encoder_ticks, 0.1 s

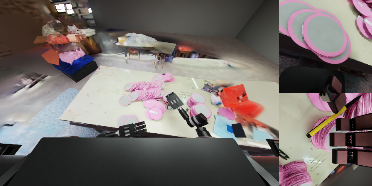R joints 107 -73 -100 -72 -43 -21 29, 627 -357 159, 42 64 -64, 89 -42 16, 10, tips -20 94 159, -32 112 142, -40 119 107, -36 139 83. L joints 88 95 95 51 -95 -69 -34, 304 58 64, -47 -61 -64, -85 52 14, 117, tips -32 -93 163, 55 -218 212, 50 -243 185, 46 -260 152. Torso joints 17. Base. Camera 108 -2 932, 65 0 -76, 0 -100 0
3264,1213,910,1233,1554,1812,2383,10,-20,94,159,-32,112,142,-40,119,107,-36,139,83,3046,3133,3127,2633,967,1265,1665,117,-32,-93,163,55,-218,212,50,-243,185,46,-260,152,17,0,0,2048

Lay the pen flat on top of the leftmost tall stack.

3286,1221,889,1233,1541,1840,2398,9,-19,93,159,-32,112,142,-40,119,107,-36,139,83,3046,3133,3127,2633,967,1265,1665,117,-32,-93,163,55,-218,212,50,-243,185,47,-260,153,17,0,0,2048
